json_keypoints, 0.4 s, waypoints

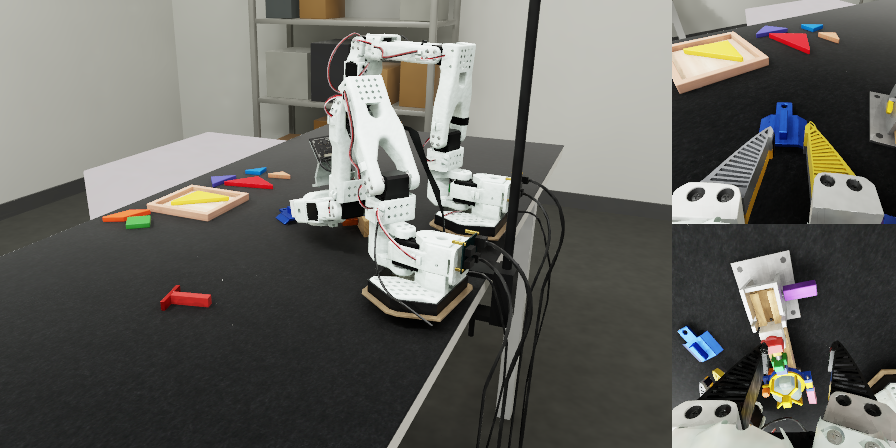R 173 -174 109, 3 0 -100, -90 -44 -3, 36. L 217 -53 33, 78 -56 -28, -58 -82 1, 17. Camera -224 738 340, 42 -84 -35, -89 -45 0
{"right": {"points": [169.6, -174.2, 229.4, 197.8, -161.4, 110.1, 148.0, -186.1, 108.7]}, "left": {"points": [123.5, 13.6, 66.5, 206.7, -68.3, 32.9, 228.0, -38.2, 32.7]}}

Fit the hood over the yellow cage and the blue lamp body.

{"right": {"points": [169.6, -174.5, 229.2, 197.5, -161.8, 109.9, 147.8, -186.3, 108.6]}, "left": {"points": [128.3, 13.6, 53.6, 212.5, -67.2, 20.5, 233.1, -37.7, 20.5]}}
